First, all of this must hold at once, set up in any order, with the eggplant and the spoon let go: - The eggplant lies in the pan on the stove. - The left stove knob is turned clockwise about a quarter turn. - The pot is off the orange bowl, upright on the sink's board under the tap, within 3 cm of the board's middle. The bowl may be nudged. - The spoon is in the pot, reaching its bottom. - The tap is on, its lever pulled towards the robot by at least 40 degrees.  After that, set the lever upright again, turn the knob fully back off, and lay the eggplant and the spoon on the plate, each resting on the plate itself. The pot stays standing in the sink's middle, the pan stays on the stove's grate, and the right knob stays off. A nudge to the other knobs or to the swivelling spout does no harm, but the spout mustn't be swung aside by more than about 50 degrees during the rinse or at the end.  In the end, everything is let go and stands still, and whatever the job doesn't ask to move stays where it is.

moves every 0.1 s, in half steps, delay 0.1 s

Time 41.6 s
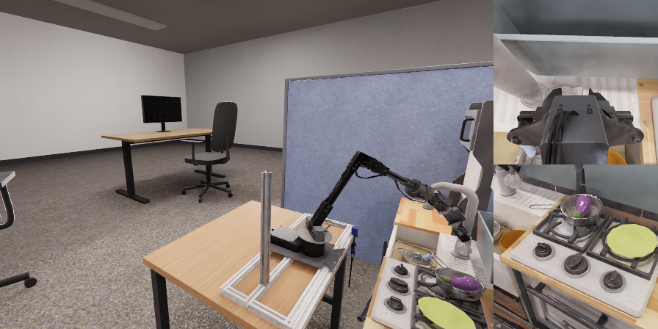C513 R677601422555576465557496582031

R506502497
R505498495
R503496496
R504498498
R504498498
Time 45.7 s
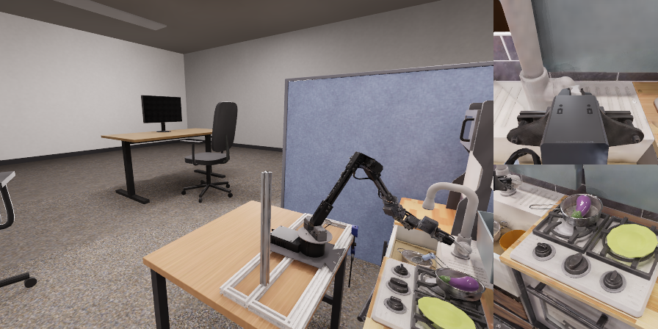C513 R670606426578532447557496582012

R495510507
R493512507
R495510507
R499506504
hold
hold
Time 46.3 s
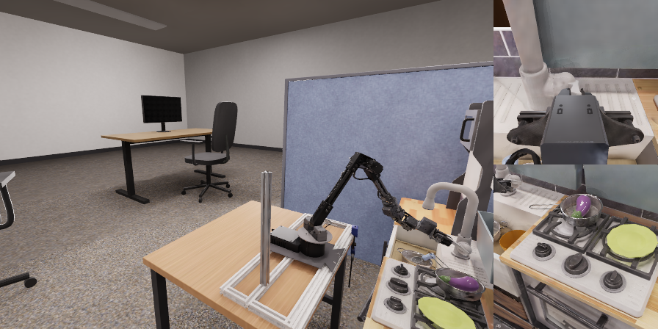C513 R670607427578532447557497582012

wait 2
R506486497510498513500
R511474493519498526500
R524460485525500523500
R533454478523502519500
R537458475520502516500
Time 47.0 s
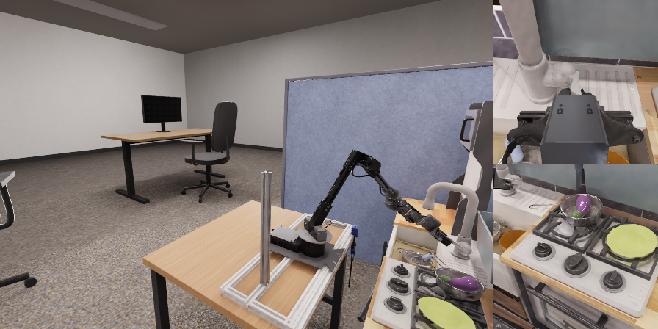C513 R669607427568556453556501583013

R537462473519502510500
R531470478517502506500
R524476483510504501500
R520482483506504501500
R518484482507502505500
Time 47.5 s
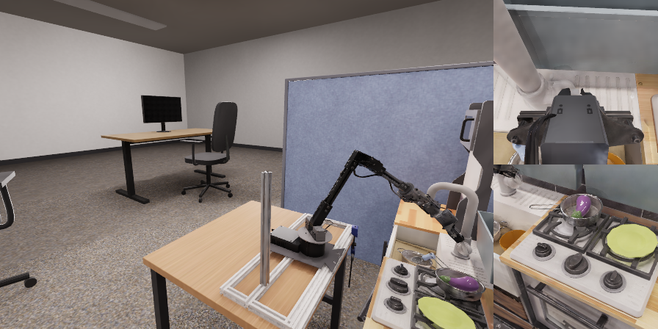C513 R674603423560569460556498583013

R520484481509502505500
R520484481509502505500
R520488481507502505500
R516486484
R509488489
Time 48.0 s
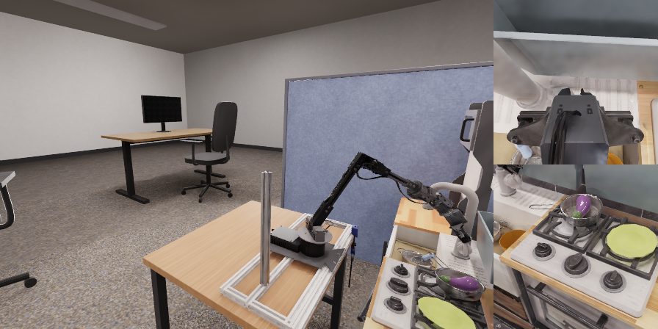C513 R677602421554577465556498583013

R507488491
R507488491
R505490491
R507488491
R505490493
R503492496
R501492496
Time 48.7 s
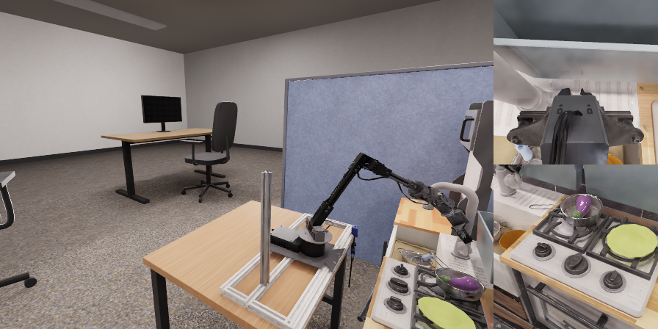C513 R678602421554577465557498582013

R501492496
R502494498
R502496498
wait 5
R500498500502502500530
R500500500502502500530
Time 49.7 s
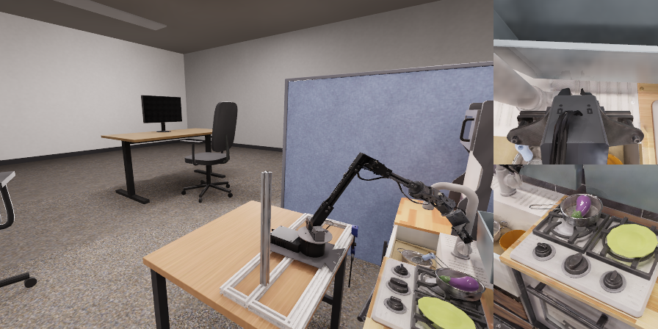C513 R678602421554576465557497582018

R498504500500500502519
R496504501
R496504501
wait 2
R473478522
R447452545
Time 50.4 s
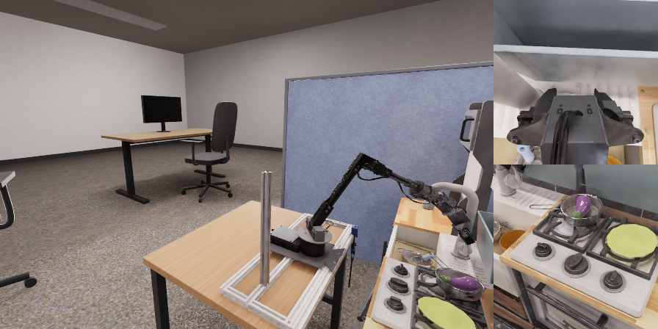C513 R678601421555576465556497583042

R452476554500482502500
R467518557501468506500
R472546548501464510500
R473552544503464512500
R474550546503464512500
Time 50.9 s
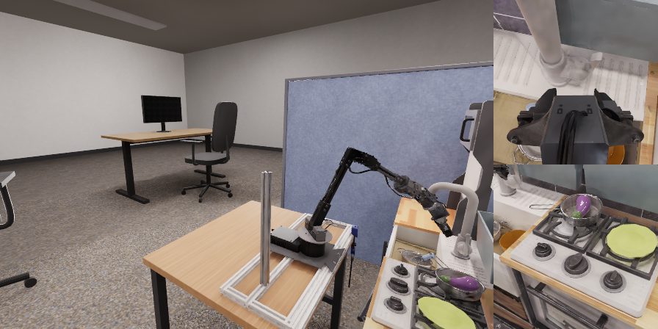C513 R669602432557579477539498592042

R474550546501464510500
R474550548501464510500
R474554546502464512500
R476556545503464512500
R475556543503466512500
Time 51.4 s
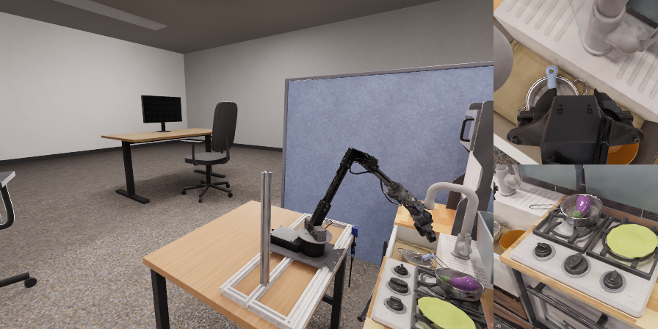C513 R664613444554584498506499600042

R489564538500478518500
R500566532499490524500
R506558530499492522500
R513542521498496516500
R512536513498500514500
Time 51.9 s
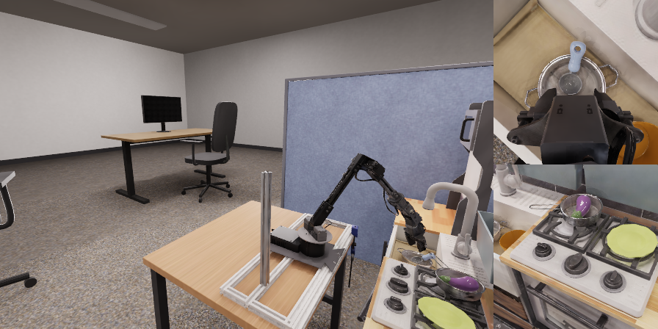C513 R663628452540591506491498600042

R511530509500500512500
R509526509500500512500
R507520507499498508500
R507518505499498506500
R505516507499500508500
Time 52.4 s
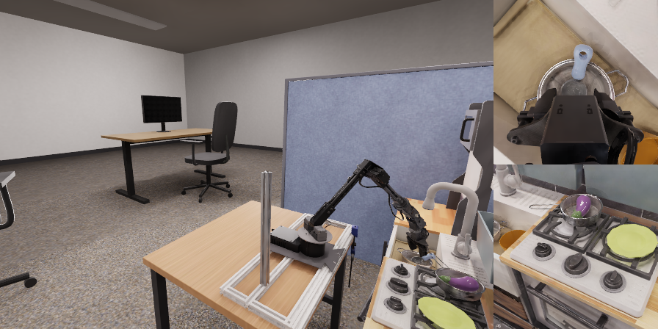C513 R666634453532594505492498600042

R505516505499500508500
R505516505499498506500
R503512508
R499508504
R497504504
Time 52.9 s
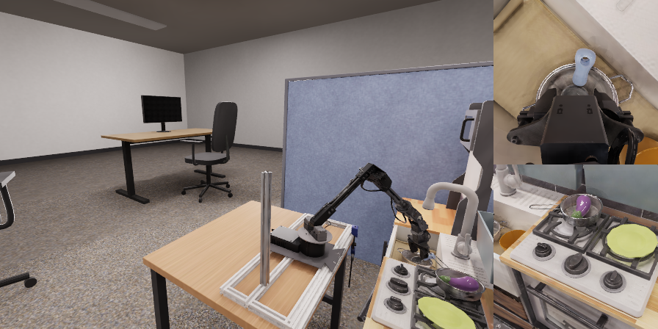C513 R667636454529596504491498600042

R499504504
R498504502
R497504504
R496502502
hold
hold
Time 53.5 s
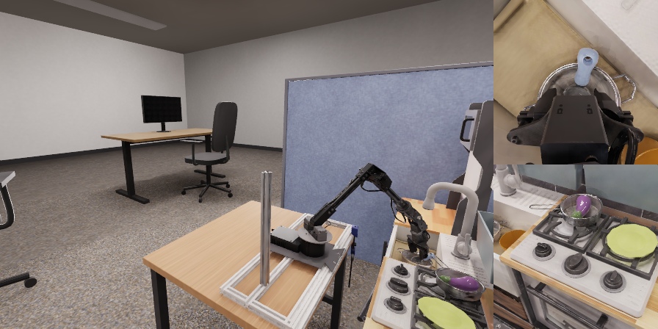C513 R667637454528596504491498600042

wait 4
R502510500
R504520498
R502522498
R504518499
R506514499
R506514499
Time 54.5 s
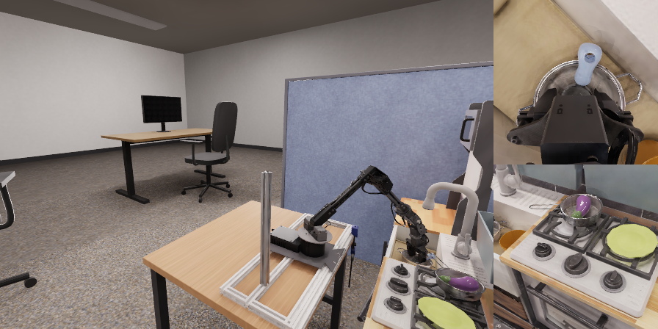C513 R666641454525597504491499600042

R506514497502502498500
R506512497
R506506497
R506500499
R506498499
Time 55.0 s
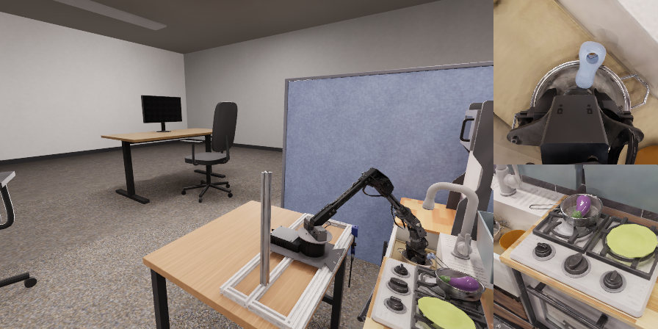C513 R666644454525597504491498600042

R504498499
R506498497
R506498497
hold
hold
hold
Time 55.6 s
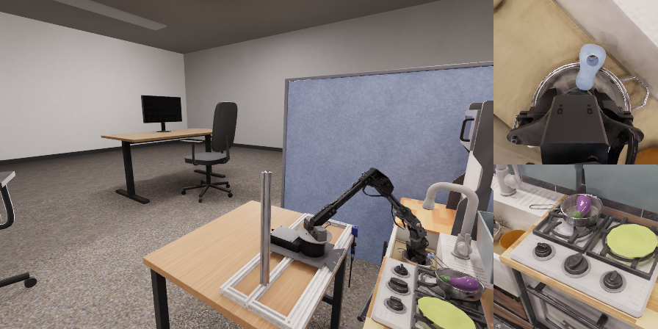C513 R667644454526596504491498600042

R500500500500500500492
R500500500500500500492
R502500500500500500484
R500500500500500500484
R500500500500500500484
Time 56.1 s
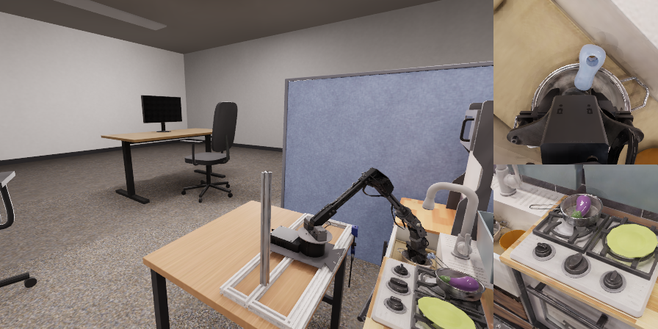C513 R667644454526596504491498600035

R500500498500500500492
R500500500500500502492
R500500500500500500492
hold
hold
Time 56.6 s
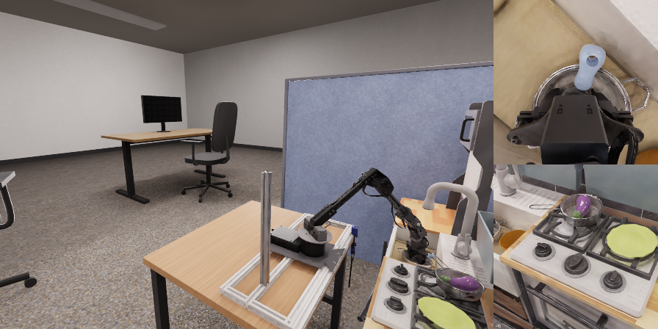C513 R667644455526596505491498600035

hold
R496456497501500490490
R491408495501500478490
R476388485502500471490
R461390475504500471490
R442410459503506490490
R439418447502510504490
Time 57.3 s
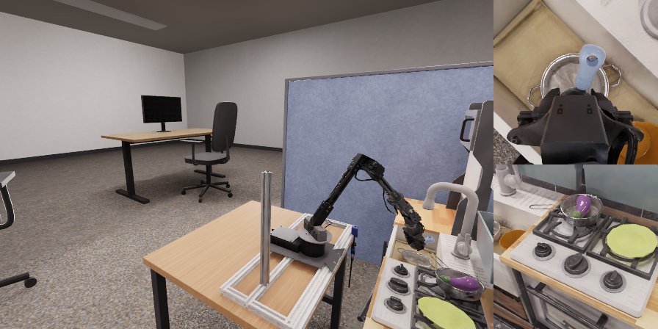C513 R661625451542591507490497599035

R438420441502512512490
R434424440502514516490
R435428436504514516490
R437434431504514516490
R449452432502512514490
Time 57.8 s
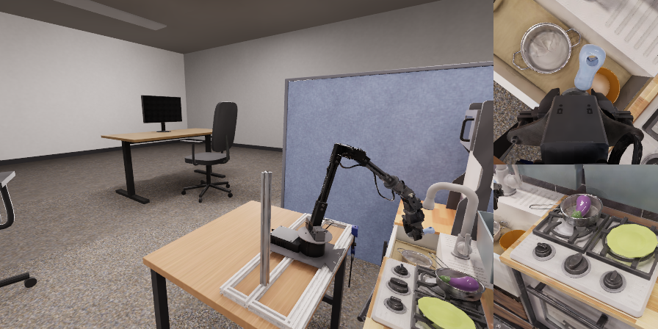C513 R645606435532595504502495600035

R460468437502510512490
R462476438502510512490
R475484463501508506490
R477488463503508506490
R471490447503506512490
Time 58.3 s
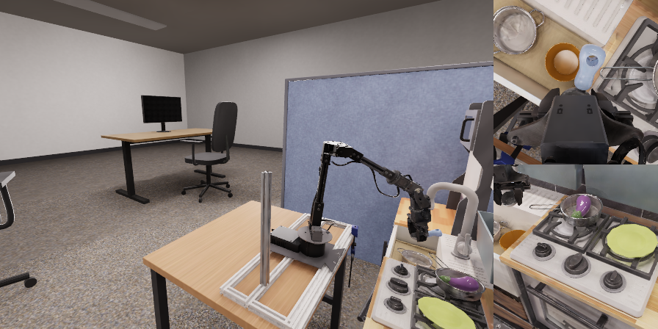C513 R636599421523597502511495599035

R469488431502510512490
R481490458501508506490
R483488460501506506490
R475486445501506508490
R471486431501512510490
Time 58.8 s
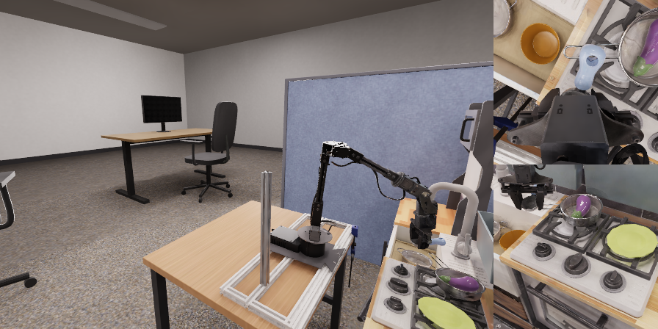C513 R629599408513599503517495598035

R480490456501508506490
R481494458501506506490
R471496447501506510490
R467496434502510512490
R478500456499506508490
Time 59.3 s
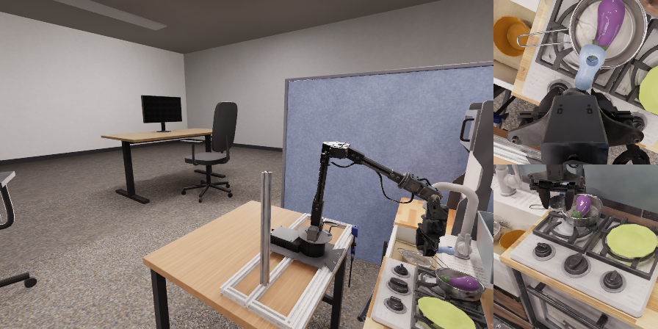C513 R623596395508600504525494597035

R477504459499504508490
R469502447501506510490
R461502434502510512490
R474502457501506510490
R477504459501506510490
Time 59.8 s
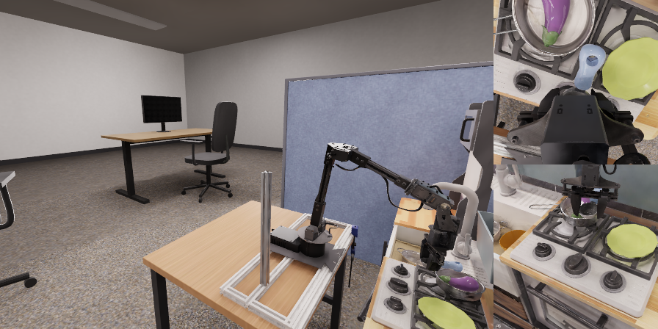C513 R615597382500600505532496595035

R469504445502506512490
R461504434502508512490
R475502459499506508490
R475510463501504508490
R469514449501506510490
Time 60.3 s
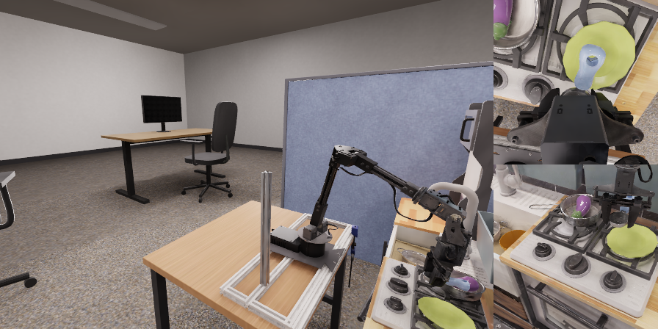C513 R609598370493600505537498593035

R464518442501508510490
R475510463501504506490
R488522485
R495532495
R494534497
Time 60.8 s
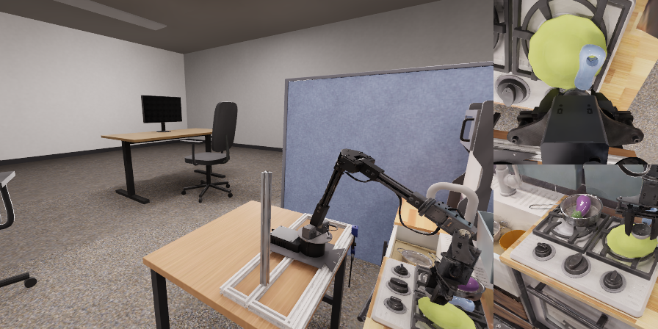C513 R604602361488599507541498591035

R494528497
R494524497
R494520499
R496518499
R494518499
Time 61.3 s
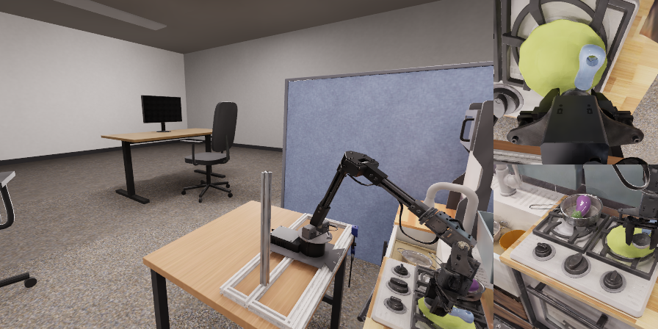C513 R603608360488599507541499591035

R494520499
R494516499
R496510499
R496504499
R496504501
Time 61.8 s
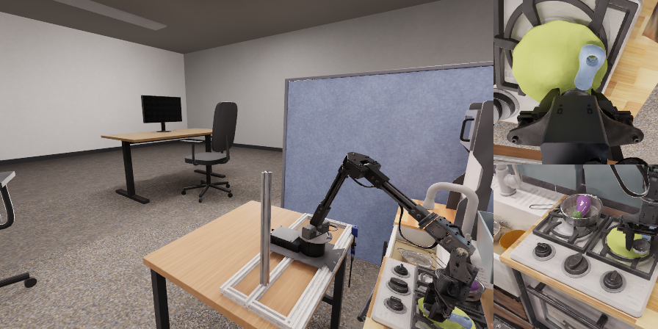C513 R603611360488599507541498591035

R498504500
hold
hold
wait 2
R498502500500500502514
R500500500500500500508
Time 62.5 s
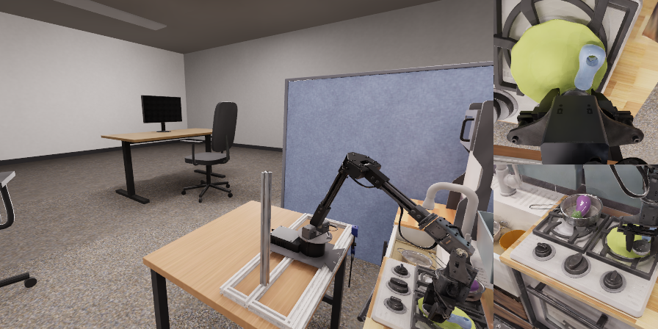C513 R602611360488599507540499592037

hold
hold
hold
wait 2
R501456510
R502412518
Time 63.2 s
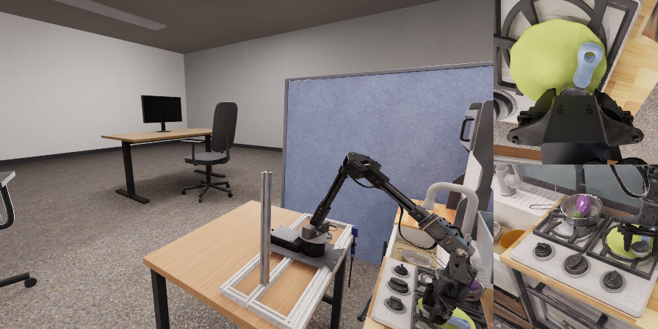C513 R602611360487599507540499592043

R507424527496514499500
R512456533492530497500
R511482541496536499500
R510492543498536498500
R509492541496536499500
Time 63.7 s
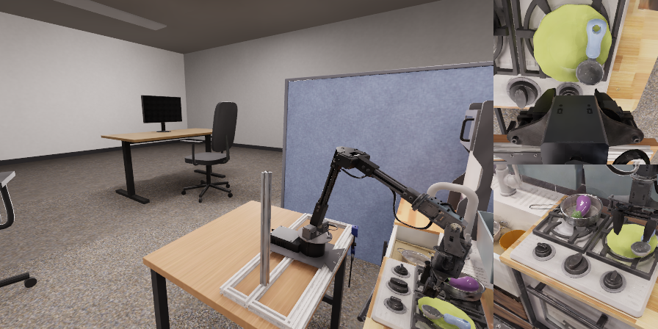C513 R602600367488599506558502582043

R509492541496536499500
R511494541496536497500
R511494539495536495500
R509494539496536497500
R509494539496538497500
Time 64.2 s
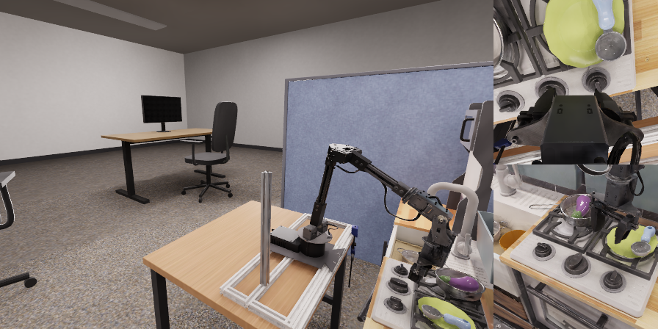C513 R603600377491599507582503557043

R511494541496536497500
R511496541496536497500
R513498539494536497500
R515498538496536497500
R517498538496536497500
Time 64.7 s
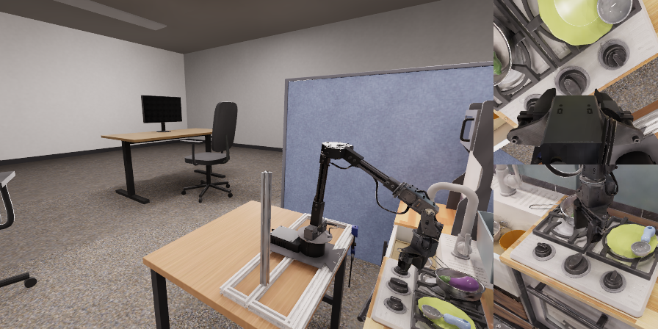C513 R605600387495600505597504525043

R515500538496536497500
R517502538496536497500
R517504536496536497500
R521504536496536497500
R521504536496536497500
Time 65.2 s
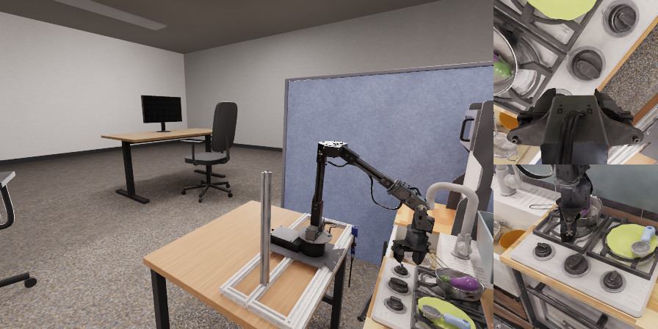C513 R609602396497600502599503489043

R519506536496536497500
R519506536496536497500
R520508534496534497500
R518510534496534499500
R511524525498520500500
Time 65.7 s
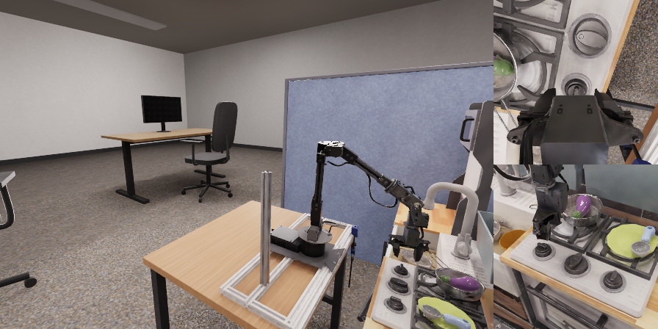C513 R614604404501600499589499455043

R506534513
R499534508
R499528508
R501522508
R501518506
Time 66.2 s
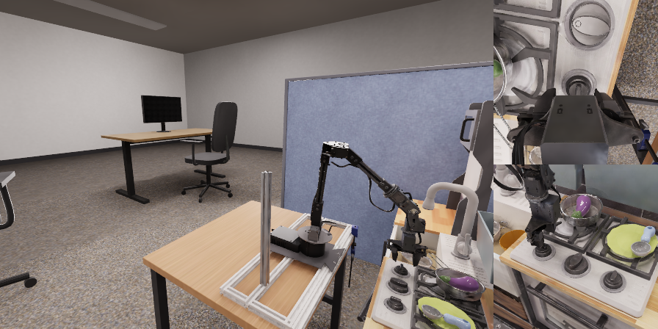C513 R616610407502600498587497451043

R501516508
R501514506
R501514506
R501514506
R501510506
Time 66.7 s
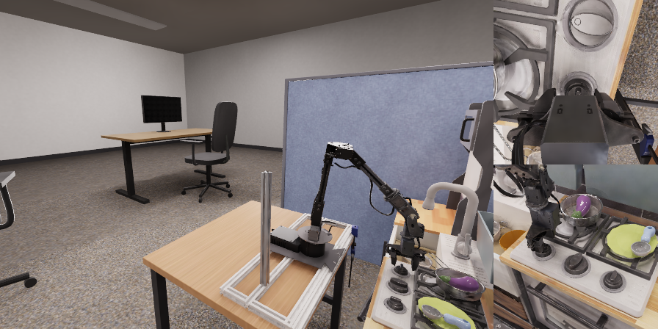C513 R616614407502600498587497451043

R501504504
hold
hold
hold
hold
hold
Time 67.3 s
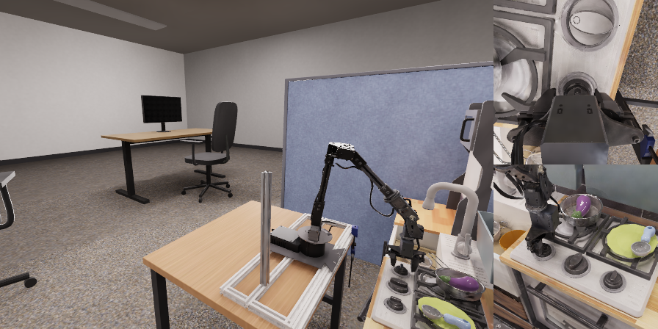C513 R616615408501600498587498451043

hold
hold
R500500502500500498493
R500500500500498500493
R500500500500498500486
R500500500500498500486
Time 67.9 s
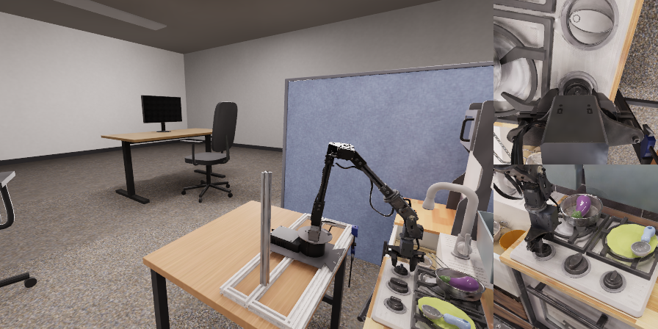C513 R616615408502600498587497451035

R500498500500496500486
R500500500500496500486
R500500500500498500487
R500500500500498500490
R500500500500452500492
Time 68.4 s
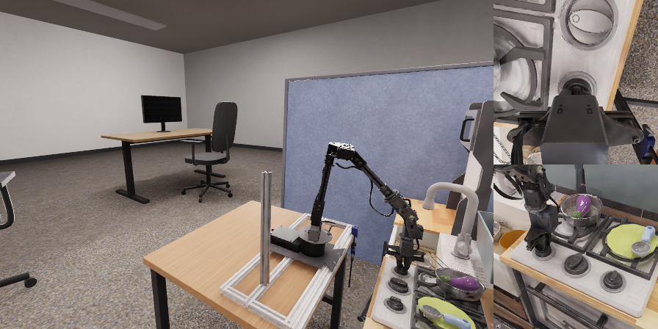C513 R616615408501600498587498451009

R502498500500406498494
R502500500500396498495
R502498500500396498495
R502500500500394500492
R502500500500396500492
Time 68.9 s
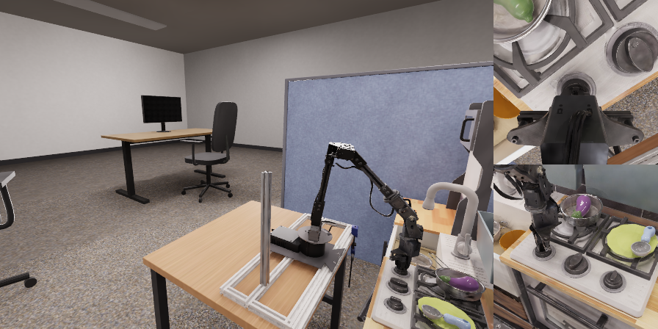C513 R616615407503600499594498534008

R502498500500396498492
R500500500500396500492
R500500500500442500492
R500500500500488500492
R500500500500492500492
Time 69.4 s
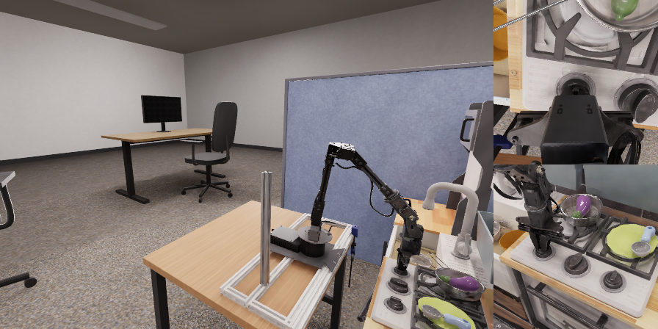C513 R616615406503600501549498587008

R502498500500492500492
R500498500500492500539
R500500500500492500539
R500498500500500500530
R500498500500500500510
R503450496
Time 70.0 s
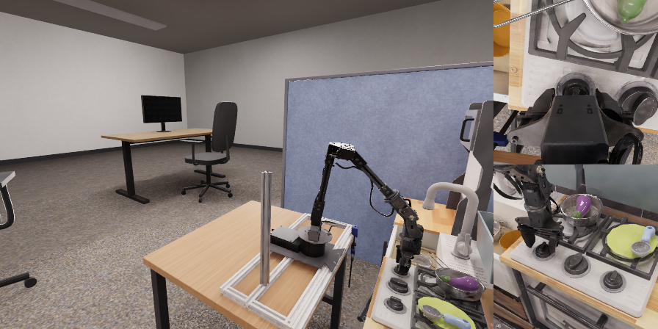C513 R616615406503600501545498589046

R505404495
R531416472497502490500
R545454454495502489500
R546474446495502495500
R526488464
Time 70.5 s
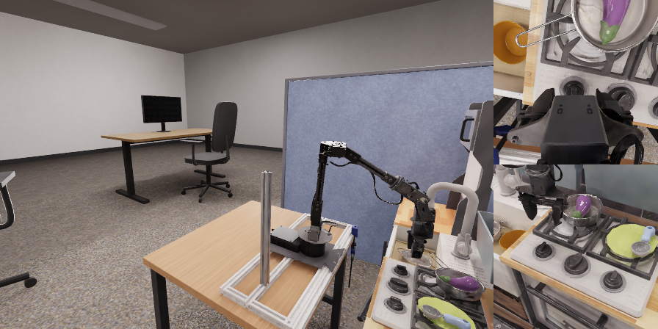C513 R622601402507600500544497590046

R527496462498502496500
R538498451497502494500
R543500444497504494500
R531502458
R524508467500502498500
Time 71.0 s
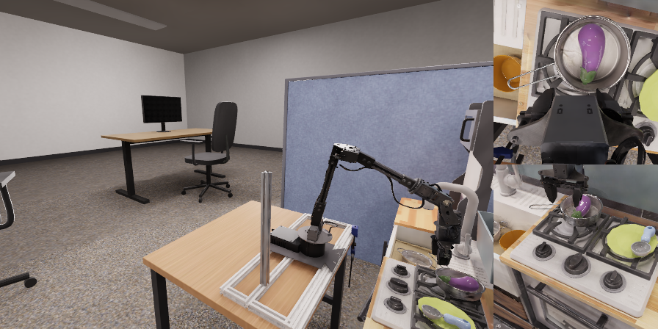C513 R632599392512599497545498589046

R523512471
R519514473
R515512476
R513510478
R512506482
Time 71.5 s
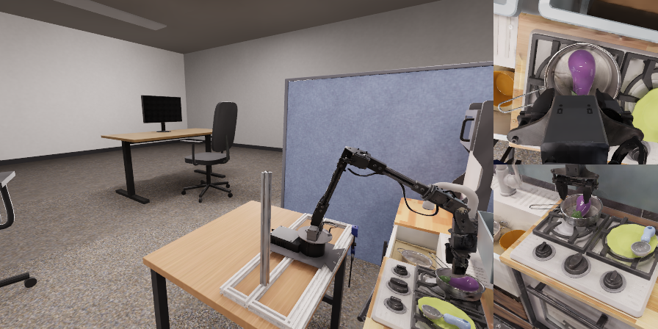C513 R637602386512599496545498590046

R508506485498502498500
R506506485
R508504485
R508504485
R504504487
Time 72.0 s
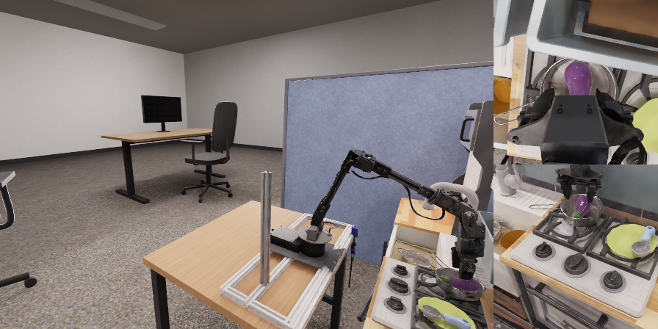C513 R640603384512599496545498589046

R499502492
R499500494
R499500494
R499500492
R499500494
R499500496
hold
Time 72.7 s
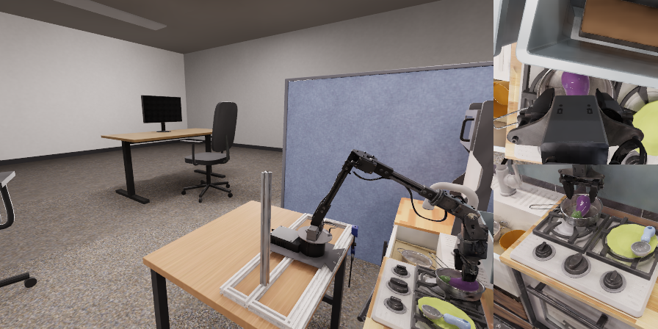C513 R640604383512599496545498589046

hold
R498514500
R498526502
R496530502
R494528503
R495524505
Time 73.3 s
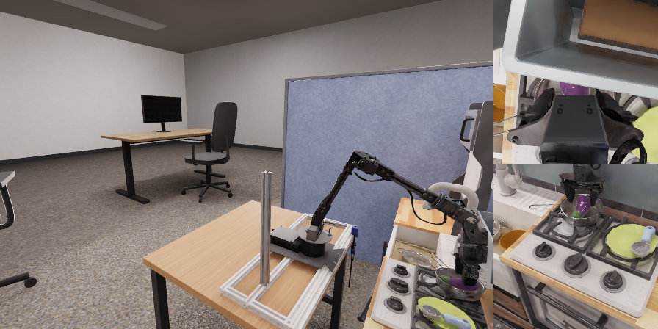C513 R640607382513599495545498589046

R495520505
R494518503
R496518502
R495520505
R496514502
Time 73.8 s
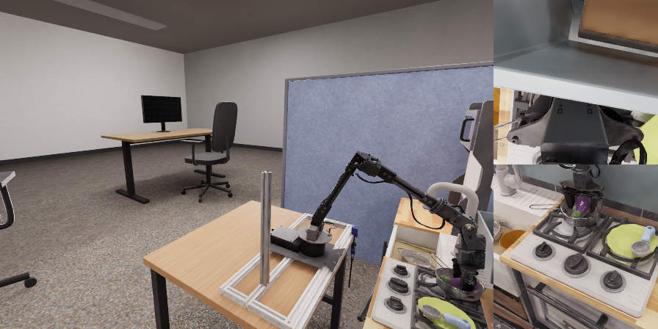C513 R640611382513599495545498589046

R496508502
R496506502
R496504502
R496504502
R496504502
hold
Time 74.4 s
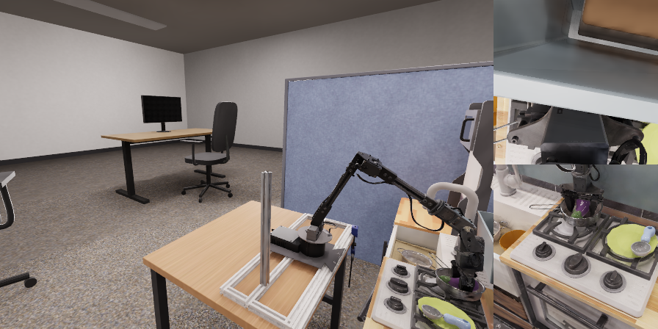C513 R640612383513599495545498589046

hold
R500500500500500500493
R500500500500498500493
R500500500500500500486
R500498500500500500486
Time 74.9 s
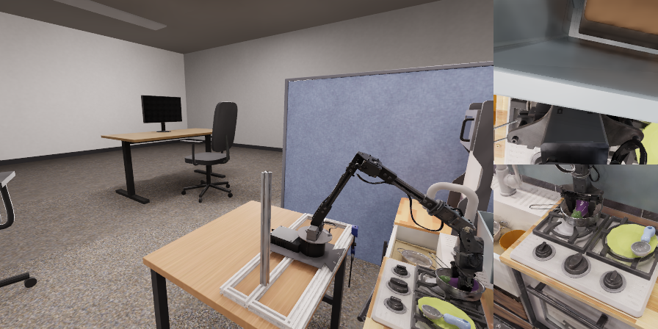C513 R639613383512599496545498589038

R500500500500500500486
R500500500500500500486
R500498500500500500486
R500500500500500500493
R500500500500500500493
